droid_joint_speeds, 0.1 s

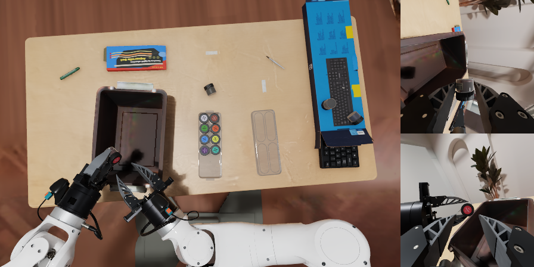R joints -24 -73 -21 -106 78 -35 -47, 400 199 212, 73 68 -8, 60 -69 -41, 49. L joints 74 3 -38 -123 -172 -8 -10, 442 243 211, 84 -39 -38, 38 -8 92, 32. Camera 444 18 875, 9 -1 -100, 0 -100 1

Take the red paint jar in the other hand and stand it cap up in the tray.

[-0.03, -0.26, 0.11, 0.43, 0.21, 0.05, 0.22, 0.40, 0.00, 0.00, 0.00, 0.00, 0.00, 0.00, 0.00, 1.00]
